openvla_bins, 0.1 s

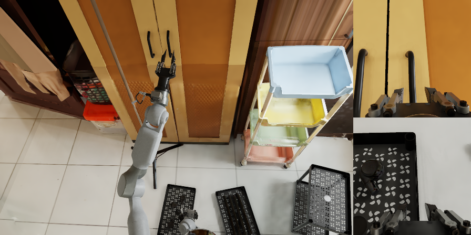R 110 649 1730, 16 2 99, 98 11 -16, 29. L -31 -297 1125, 19 -97 13, 97 16 -20, 35. Camera 1839, -9 -55 -83

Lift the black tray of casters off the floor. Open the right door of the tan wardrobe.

129 129 129 128 128 128 77 128 127 128 128 128 128 92
